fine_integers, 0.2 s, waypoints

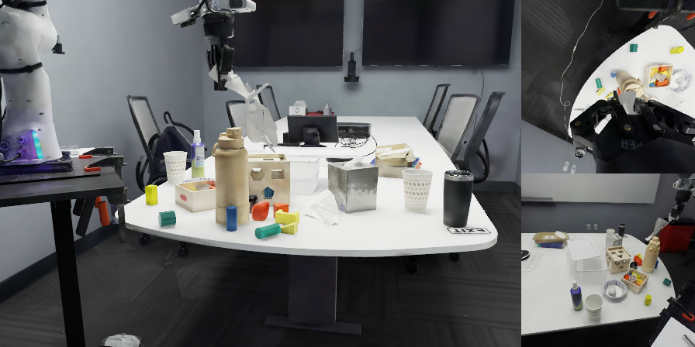R 430 -314 375, 0 0 -100, 0 100 0, 25. Camera 21 -1433 403, 41 89 -20, 91 -42 -1
42981,-31379,37488,-23,31380,-37,2469

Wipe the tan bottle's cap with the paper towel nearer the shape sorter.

41558,-27487,39646,-20,31400,19,0
